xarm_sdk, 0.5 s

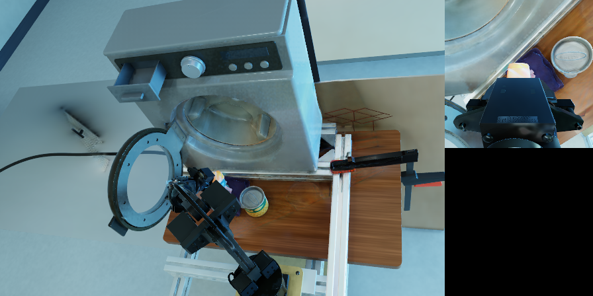R 219 165 136, 58 -4 -81, -58 -72 -38, 28. Camera -198 -252 919, 50 40 -76, 23 -92 -33
arm.set_servo_cartesian([218.5, 164.8, 135.6, -155.0, -26.0, -50.8])
arm.set_gripper_position(476)

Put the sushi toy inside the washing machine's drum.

arm.set_servo_cartesian([264.6, 128.7, 165.9, -149.7, -22.4, -75.0])
arm.set_gripper_position(0)
